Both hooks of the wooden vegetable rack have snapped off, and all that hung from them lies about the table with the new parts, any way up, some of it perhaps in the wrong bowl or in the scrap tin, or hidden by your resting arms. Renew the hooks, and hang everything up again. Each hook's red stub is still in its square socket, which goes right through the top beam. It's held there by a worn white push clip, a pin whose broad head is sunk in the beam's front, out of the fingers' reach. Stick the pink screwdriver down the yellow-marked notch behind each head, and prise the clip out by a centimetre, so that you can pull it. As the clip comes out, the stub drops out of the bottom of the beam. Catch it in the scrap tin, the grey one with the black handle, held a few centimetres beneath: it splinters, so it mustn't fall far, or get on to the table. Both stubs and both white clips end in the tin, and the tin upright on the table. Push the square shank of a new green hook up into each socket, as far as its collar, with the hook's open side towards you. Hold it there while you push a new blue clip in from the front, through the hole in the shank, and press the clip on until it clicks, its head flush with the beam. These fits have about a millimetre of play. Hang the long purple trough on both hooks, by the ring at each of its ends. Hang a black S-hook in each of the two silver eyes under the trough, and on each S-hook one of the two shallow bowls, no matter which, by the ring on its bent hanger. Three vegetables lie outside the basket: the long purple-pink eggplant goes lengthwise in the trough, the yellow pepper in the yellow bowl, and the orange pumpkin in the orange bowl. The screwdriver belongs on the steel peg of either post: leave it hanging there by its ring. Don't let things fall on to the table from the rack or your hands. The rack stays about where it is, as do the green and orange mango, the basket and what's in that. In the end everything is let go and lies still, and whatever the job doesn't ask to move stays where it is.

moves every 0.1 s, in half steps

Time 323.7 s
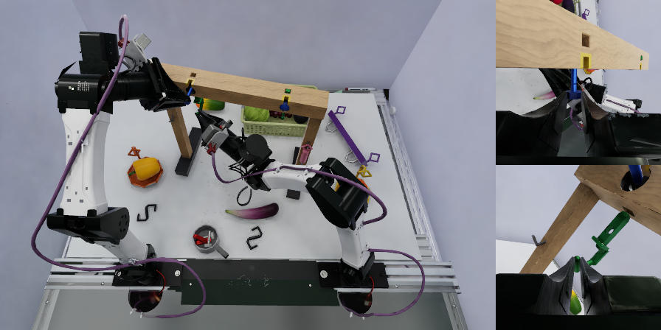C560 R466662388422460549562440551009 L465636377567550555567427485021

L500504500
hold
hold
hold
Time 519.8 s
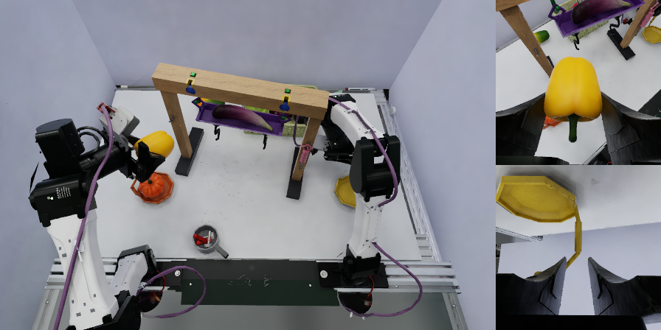C560 R595713377546586481539499592031 L448647348560536571576501435068

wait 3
R507512500
R513522501503502502500
R517530503
R514524508507502504500
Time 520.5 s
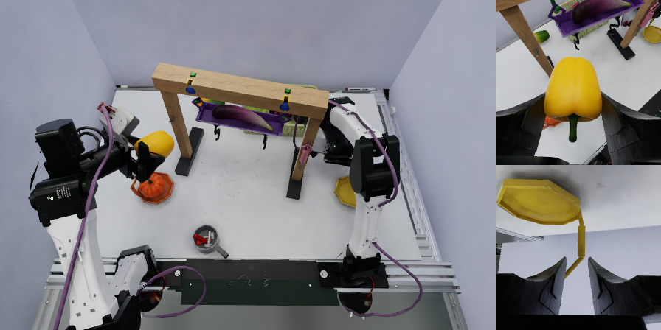C560 R595716376547586479539501592031 L448647348560536571576501435068

R514518511508502503500
R515516507505502503500
R515518502
R517520503
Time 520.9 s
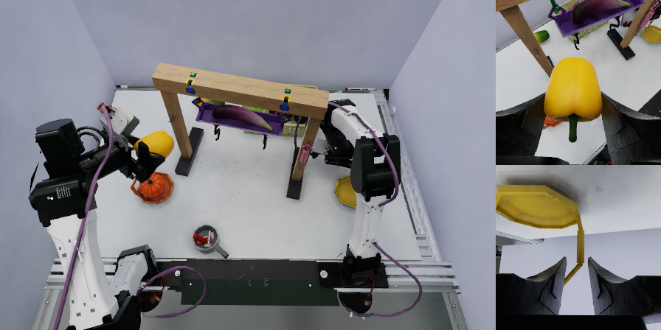C560 R596718375546586479540500591031 L448647348560536571576501435068

R513514506
R513512506506500501500
R514512504
R514510504
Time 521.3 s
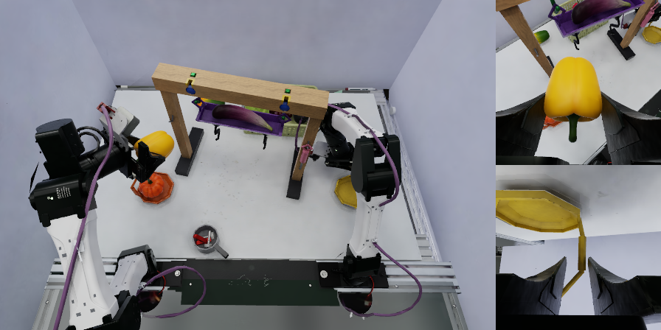C560 R597721374546586478541501591031 L448647348560536571576501435068

R512504507
R510498511506498501500
R508498510506498501500
R509496508505498503500
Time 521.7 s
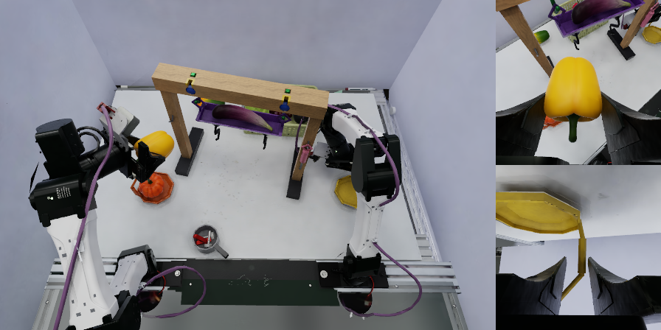C560 R597721374546586478541501591031 L448647348560536571576501435068

R509496508505500503500
R509496508505500503500
R509496508506500501500
R506496509506500501500
R506496509506500501500
R506496509506500501500
R506496509505498503500
R506496509505498503500
R507496507
